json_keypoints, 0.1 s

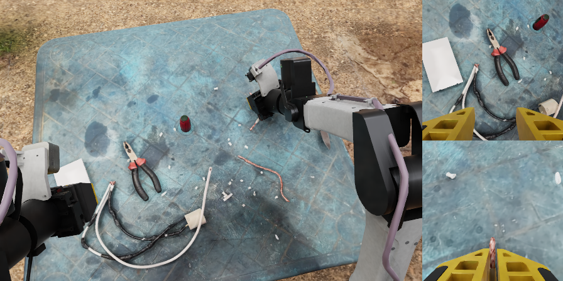R 527 -202 29, 66 30 -69, 42 -91 0, 4. L 279 194 220, 58 -22 -79, -9 -97 21, 32. Camera 99 3 698, 44 -9 -90, -20 -98 0
{"right": {"points": [448.7, -238.7, 112.3, 522.4, -191.3, 29.4, 532.5, -213.3, 29.4]}, "left": {"points": [209.7, 220.0, 314.7, 277.0, 168.5, 225.7, 281.4, 219.5, 215.0]}}

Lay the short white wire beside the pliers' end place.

{"right": {"points": [444.3, -238.0, 101.3, 517.9, -194.4, 16.5, 525.9, -212.7, 16.5]}, "left": {"points": [209.7, 219.9, 314.7, 276.9, 168.2, 225.8, 281.4, 219.6, 214.9]}}
